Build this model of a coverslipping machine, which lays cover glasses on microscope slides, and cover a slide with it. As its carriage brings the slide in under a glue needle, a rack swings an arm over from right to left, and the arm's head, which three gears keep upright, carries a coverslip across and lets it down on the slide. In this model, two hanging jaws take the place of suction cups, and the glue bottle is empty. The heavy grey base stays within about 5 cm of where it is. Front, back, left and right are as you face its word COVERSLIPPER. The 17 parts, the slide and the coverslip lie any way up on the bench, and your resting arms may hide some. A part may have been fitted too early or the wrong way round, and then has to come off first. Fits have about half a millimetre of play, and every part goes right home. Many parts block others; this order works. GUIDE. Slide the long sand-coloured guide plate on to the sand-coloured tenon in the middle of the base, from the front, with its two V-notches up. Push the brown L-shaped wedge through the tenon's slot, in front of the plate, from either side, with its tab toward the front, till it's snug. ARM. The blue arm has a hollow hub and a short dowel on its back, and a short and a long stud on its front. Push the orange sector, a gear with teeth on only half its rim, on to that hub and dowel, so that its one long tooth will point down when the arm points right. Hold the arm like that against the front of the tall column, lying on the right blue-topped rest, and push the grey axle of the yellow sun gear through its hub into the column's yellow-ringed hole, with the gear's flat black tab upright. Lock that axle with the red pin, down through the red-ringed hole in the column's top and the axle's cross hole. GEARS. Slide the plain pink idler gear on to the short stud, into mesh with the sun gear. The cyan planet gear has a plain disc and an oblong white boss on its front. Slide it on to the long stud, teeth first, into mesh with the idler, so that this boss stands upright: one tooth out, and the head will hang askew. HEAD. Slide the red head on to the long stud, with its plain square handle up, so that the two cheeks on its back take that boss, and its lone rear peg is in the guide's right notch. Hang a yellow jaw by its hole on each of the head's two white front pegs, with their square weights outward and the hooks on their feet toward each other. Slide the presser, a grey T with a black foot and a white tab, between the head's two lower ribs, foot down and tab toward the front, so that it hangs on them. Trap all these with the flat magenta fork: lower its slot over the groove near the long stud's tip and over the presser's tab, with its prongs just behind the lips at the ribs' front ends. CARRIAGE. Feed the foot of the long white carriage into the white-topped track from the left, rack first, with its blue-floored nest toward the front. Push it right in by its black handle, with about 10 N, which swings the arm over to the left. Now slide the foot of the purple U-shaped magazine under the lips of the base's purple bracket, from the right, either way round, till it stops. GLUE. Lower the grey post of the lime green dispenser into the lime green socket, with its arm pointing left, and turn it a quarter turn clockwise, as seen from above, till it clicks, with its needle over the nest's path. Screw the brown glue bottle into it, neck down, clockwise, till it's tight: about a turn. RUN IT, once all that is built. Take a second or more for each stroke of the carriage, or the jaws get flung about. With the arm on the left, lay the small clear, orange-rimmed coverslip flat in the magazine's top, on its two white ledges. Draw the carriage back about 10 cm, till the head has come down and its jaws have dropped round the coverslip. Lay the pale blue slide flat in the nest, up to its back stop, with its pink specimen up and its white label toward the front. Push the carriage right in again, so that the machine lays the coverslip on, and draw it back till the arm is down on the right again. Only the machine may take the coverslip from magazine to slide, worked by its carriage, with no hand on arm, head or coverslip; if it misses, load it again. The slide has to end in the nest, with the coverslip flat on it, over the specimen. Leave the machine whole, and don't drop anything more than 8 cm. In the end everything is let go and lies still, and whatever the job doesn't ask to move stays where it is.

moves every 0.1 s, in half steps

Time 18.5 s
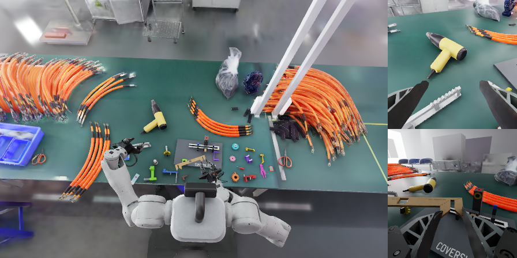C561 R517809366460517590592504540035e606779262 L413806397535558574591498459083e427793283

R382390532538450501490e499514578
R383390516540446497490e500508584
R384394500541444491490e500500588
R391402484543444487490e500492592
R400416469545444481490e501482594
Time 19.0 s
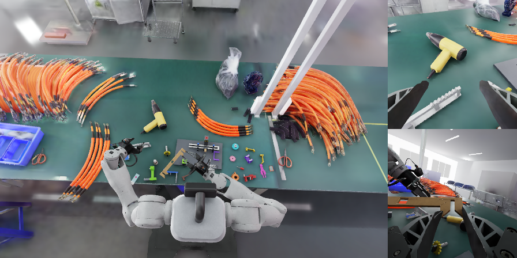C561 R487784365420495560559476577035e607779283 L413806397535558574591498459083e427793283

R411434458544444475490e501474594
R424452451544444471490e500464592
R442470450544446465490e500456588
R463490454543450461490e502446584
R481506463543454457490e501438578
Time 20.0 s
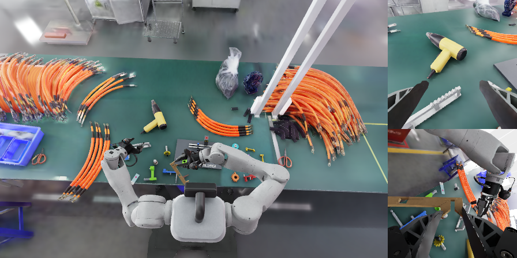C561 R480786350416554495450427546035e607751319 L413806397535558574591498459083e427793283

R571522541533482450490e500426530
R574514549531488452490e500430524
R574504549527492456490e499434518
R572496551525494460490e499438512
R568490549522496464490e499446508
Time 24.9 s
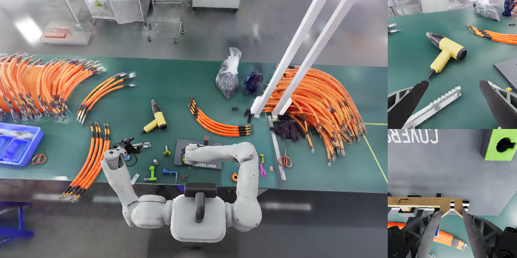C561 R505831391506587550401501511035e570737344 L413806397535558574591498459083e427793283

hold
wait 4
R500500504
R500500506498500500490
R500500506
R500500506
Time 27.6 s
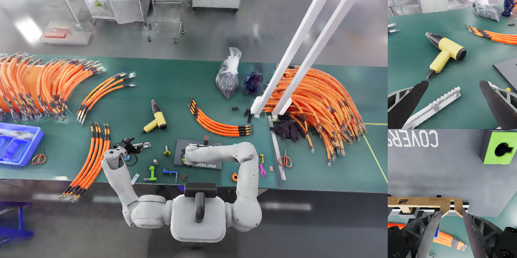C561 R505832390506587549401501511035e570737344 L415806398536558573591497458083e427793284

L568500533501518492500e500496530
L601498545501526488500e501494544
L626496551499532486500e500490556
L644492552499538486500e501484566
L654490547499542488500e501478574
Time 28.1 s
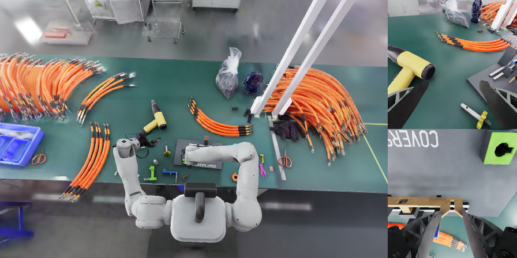C561 R505832390506587549401501511035e570737344 L445806409561553559575487435083e427790296

L655492539495542492500e501472578
L648492530494542494500e502466580
L636494519494540498500e501460578
L617500510492536503500e501456574
L595506505490534507500e501452570
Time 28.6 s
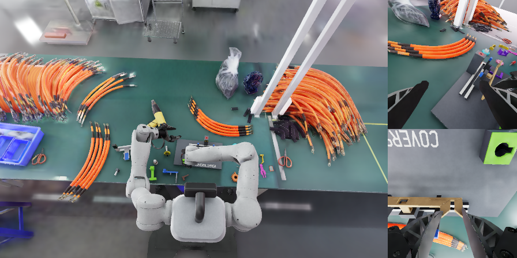C561 R505832390506587549401501511035e570737344 L481807413579554529547478414083e428781315

L570510503491528509500e501448566
L546510503493522511500e500450556
L524512504493518513500e499452548
L510510505493514513500e499454542
L501508508495508512500e498462532
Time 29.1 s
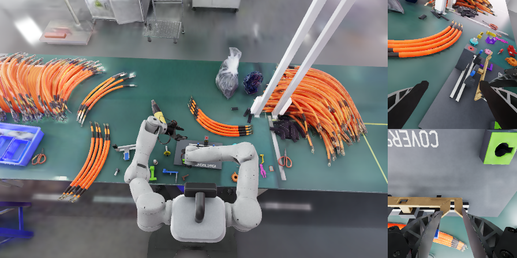C561 R505832390506587549401501511035e570737344 L491811413577563511533475409083e428770327

L494506506497504510500e499472520
L494502504498502506500e499484512
L496500504e500492506
hold
hold
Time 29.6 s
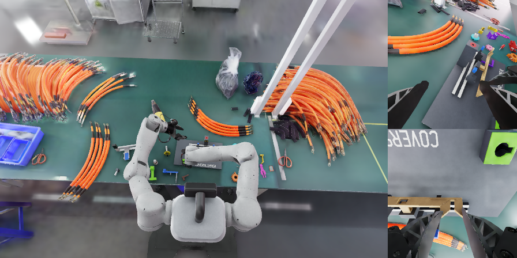C561 R505832390506587549401501511035e570737344 L490812414575566509533475409083e428767330

hold
hold
R500498498
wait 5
R500498500
R500496502
R500496504
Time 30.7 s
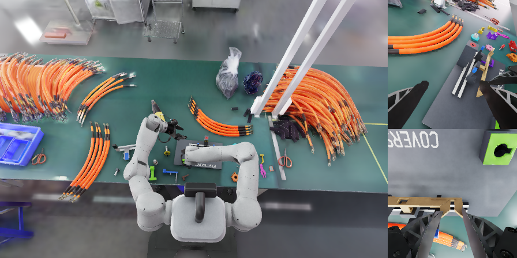C561 R505831390506587549401501511035e570737344 L490812414575566509533475409083e428767330

R500498506
R500500506
R501500508
R499500508
R499500508
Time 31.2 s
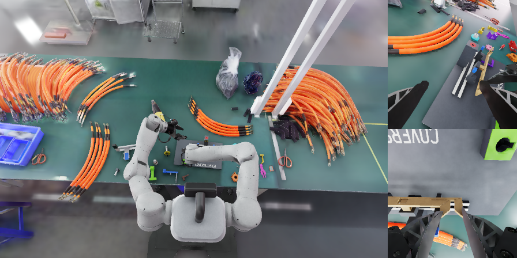C561 R505831391506587549401501511035e570737344 L490812414575566509533475409083e428767330

R500500506
hold
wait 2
R500500506
R501500508
R501500508
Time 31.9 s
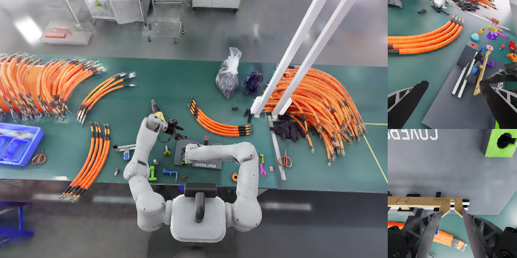C561 R505831392506587549401501511035e570737344 L490812414575566509533475409083e428767330

R501500508
R500500506
R500500506
R501500508
R501500508
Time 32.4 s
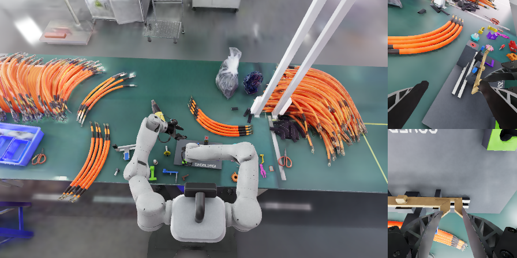C561 R505831394506587549401501510035e570737344 L490812414575566509533475409083e428767330

R501500508
R501500508
R501498508
R501498508
R500498506
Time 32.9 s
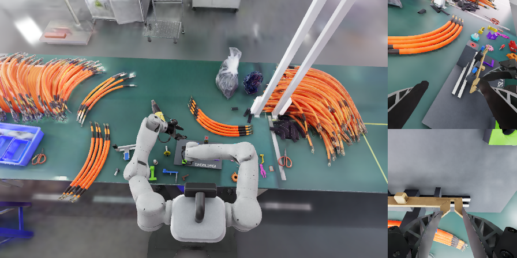C561 R506831396506587549401501510035e569737344 L490812414575566509533475409083e428767330

R500498504
R500498504
R500498504
R500498504
R500498504
R500498504
R500498504
R500498504
R500498502500500500523
R500500500500500500523
R500500500500500500519
R498502496
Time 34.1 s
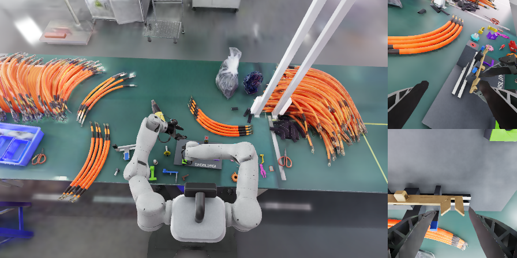C561 R506831396506587549401501511056e570737344 L490812414575566509533475409083e428767330

R497488488
R496474478
R496466476
R496468478
R497468484
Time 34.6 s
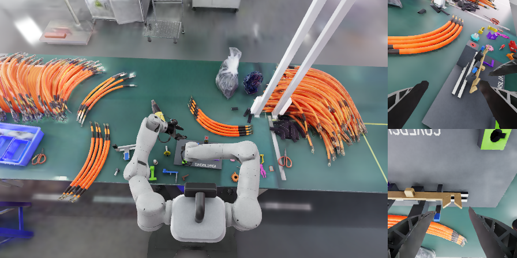C561 R505824392506587549401501510057e571733344 L490812414575566509533475409083e428767330

R497470488
R499470490
R499470490
R499468490
R497470490
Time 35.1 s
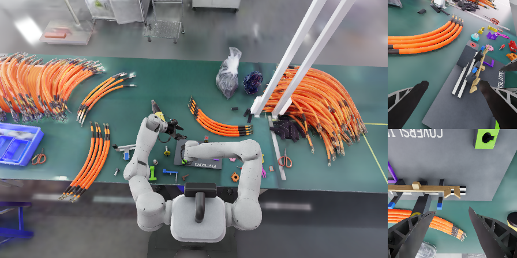C561 R505816391506587549401501511057e573729343 L490812414575566509533475409083e428767330

R497482492e498476500
R500496496e496482500
hold
R498502494
R498502494
R498502494
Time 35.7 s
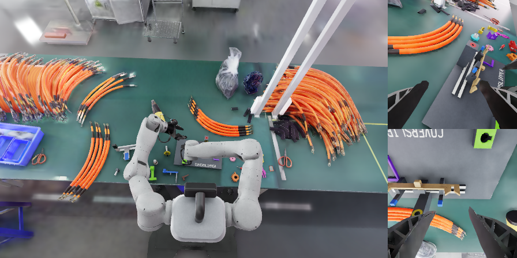C561 R505815391506587549401501511057e573726343 L490812414575566509533475409083e428767330

R498502496
hold
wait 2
R488516475496490500500e500506500
R460556409486470501500e494520502
R436594328474446502500e490538503
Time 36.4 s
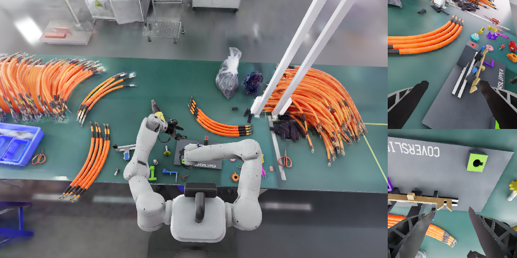C561 R499822378498590544400500495057e572728344 L490812414575566509533475409083e428767330

R432604270464436504500e488548501
R450582271464442506500e488546501
R473548336474460504500e492532499
R493520428488484501500e496514500
R499504484
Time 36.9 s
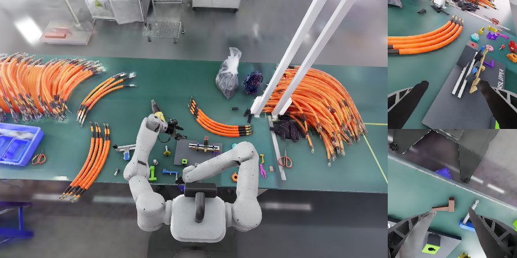C561 R490836340483596521408492462057e570736344 L490812414575566509533475409083e428767330

hold
hold
hold
hold
R498512504500500500474
R496524506500500500474
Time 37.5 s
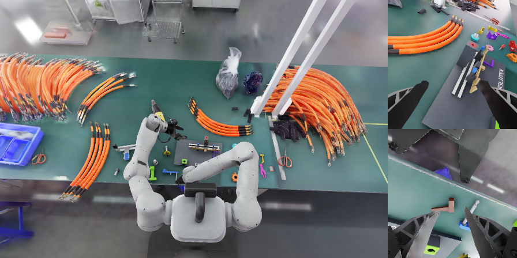C561 R490837340483596521408492462039e569737344 L490812414575566509533475409083e428767330

R496530506500500500486
R496524504
R496526504500500500491
R494528506500500500491
R498522504
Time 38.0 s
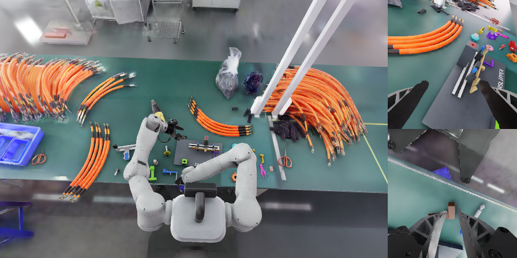C561 R489843342483596521408492462023e567740344 L490812414575566509533475409083e428767330

R498516502
R496516502
R496514502
R498512502
R500508500
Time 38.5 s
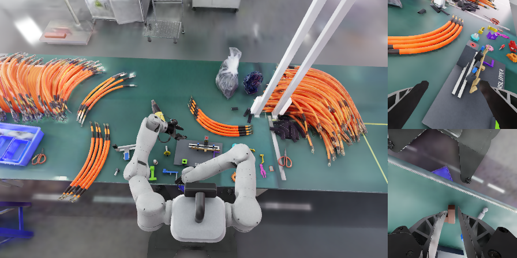C561 R488846342483596521408492462023e566742343 L490812414575566509533475409083e428767330

hold
R500502500500498500478
R500502500500498500478
R500502500500500500491
R500500500500500500491
R500500500500500500491
R500496500
R500492500
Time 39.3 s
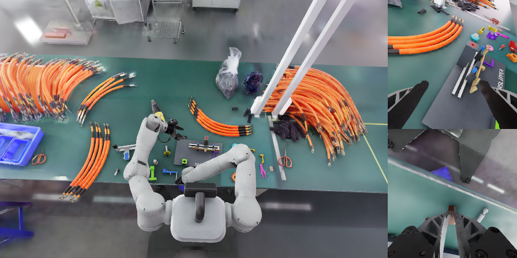C561 R488846342482596521408492462010e566742343 L490812414575566509533475409083e428767330

R500472500
R500452502
R498444504
R498444504
R500464504
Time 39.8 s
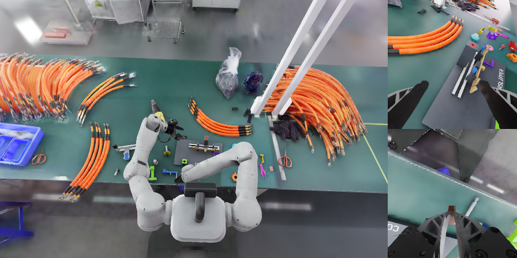C561 R488836342483596521408492462010e568737344 L490812414575566509533475409083e428767330

R500486504
hold
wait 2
R513504521500508496491e498490500
R545516577497528488491e498472502
R578516645499550486491e496454502
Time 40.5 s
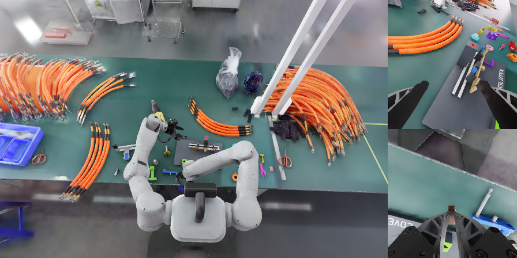C561 R494837351490597520403495475010e569733344 L490812414575566509533475409083e428767330

R595500686505562488491e496442502
R589480680510560493491e496446500
R559476628510542497491e496462498
R526486558506516500491e496484500
R503496516
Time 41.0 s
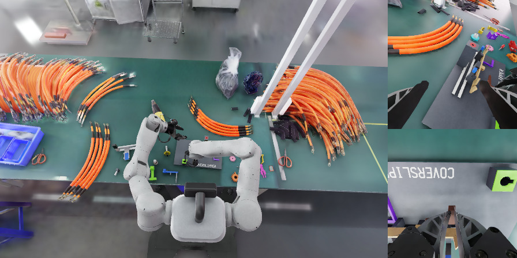C561 R510835381502597525401500510010e568723344 L490812414575566509533475409083e428767330

hold
hold
hold
R501500508
R503502512
R505502514
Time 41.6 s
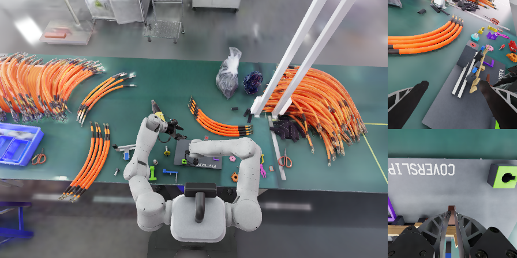C561 R510835383502597525401500510010e568723344 L490812414575566509533475409083e428767330

R505504512
R505504510
R505504510
R505504508
R505504508
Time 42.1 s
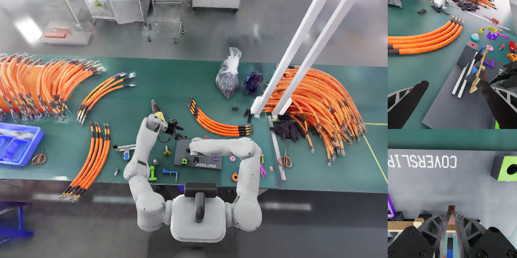C561 R511835385502597526401500510010e568723344 L490812414575566509533475409083e428767330

R502506506
R502504506
R502504504
R502504504
R502504504
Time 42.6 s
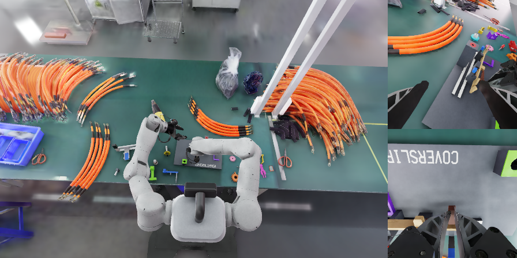C561 R512835387502597525401500510010e568724344 L490812414575566509533475409083e428767330

R502504506
R502504506
R502504506
R502504504
R502504506
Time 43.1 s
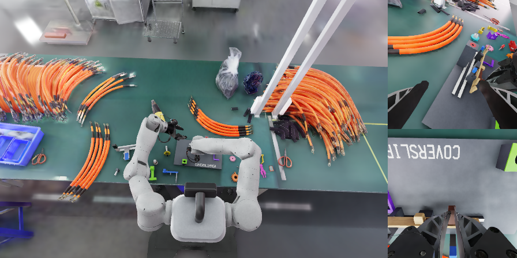C561 R512836389502597525401500510010e568724344 L490812414575566509533475409083e428767330

R502504504
R502504502
hold
hold
hold
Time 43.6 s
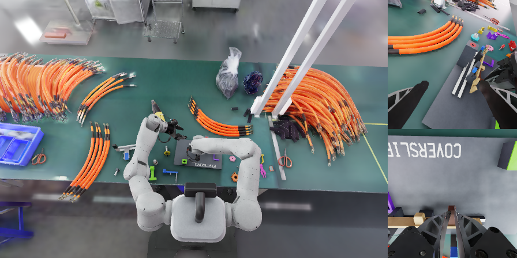C561 R513836389502597525401500510010e568724344 L490812414575566509533475409083e428767330

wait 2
R502500500
R504500500
R506500498
R508500497
R506500498
R508500499
R510500499
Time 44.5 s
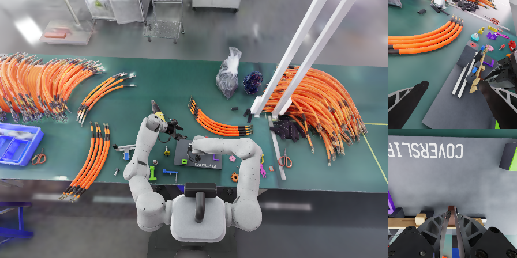C561 R513836389501597525400499510010e569724344 L490812414575566509533475409083e428767330

R510500499
R510500499
R508500499
R508500497
R504500498
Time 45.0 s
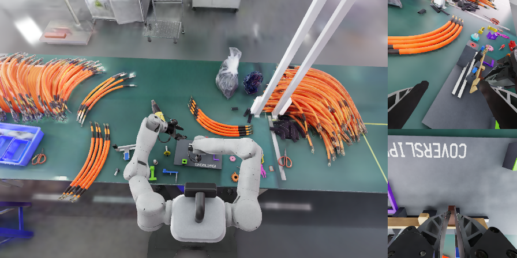C561 R515836389502597525401500510010e570724344 L490812414575566509533475409083e428767330

hold
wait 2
R504500500
R508500499
R510500499
R508500497
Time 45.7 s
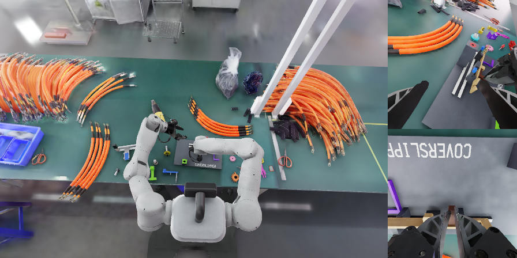C561 R516836388502597525401500510010e571724344 L490812414575566509533475409083e428767330

R506500500
R506500500
R506500500
R506500500
R506500500
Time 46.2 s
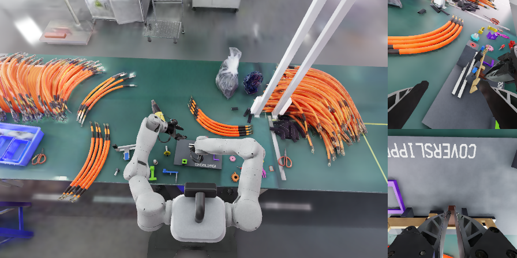C561 R518836388502597525401500510010e572723343 L490812414575566509533475409083e428767330

R506500500
R506500500
R506500500
R506500500
R510500499
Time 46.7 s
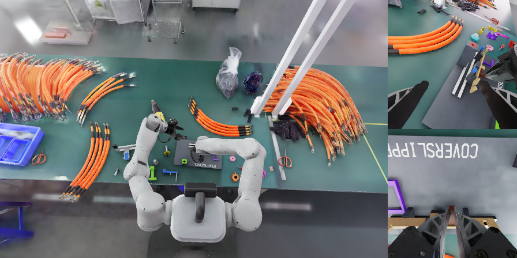C561 R519836388501597526401499510010e573723343 L490812414575566509533475409083e428767330

R512502499
R512502499
R512502499
R512502499
R512502499
R512502499
R512502499
R512502499
R512502499
R512502499
R506500500500500498523
R500500500500500500523
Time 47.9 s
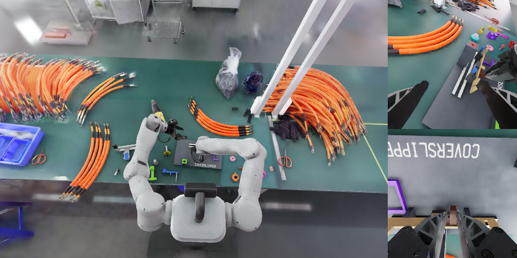C561 R519836388502597526401499510023e574723343 L490812414575566509533475409083e428767330

R498500500500500500517
R496500500
R496484496
R495468492
R496458494
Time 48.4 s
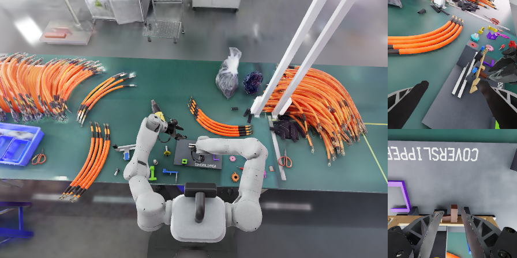C561 R520833387502597525401499510032e575721342 L490812414575566509533475409083e428767330

R496458494
R496462496500500502509
R496464498500500502509
R496464498502500502514
R496464498502498502510
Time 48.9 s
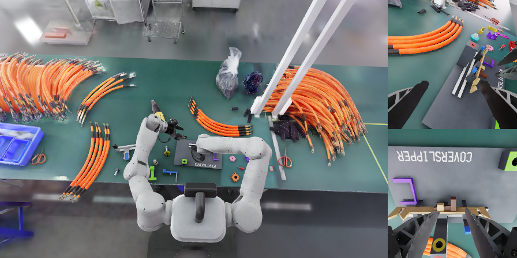C561 R519824385501597526401499510048e578715341 L490812414575566509533475409083e428767330

R496464498500498500514
R496464498500500500509
R496478500500500502505
R498492502
hold
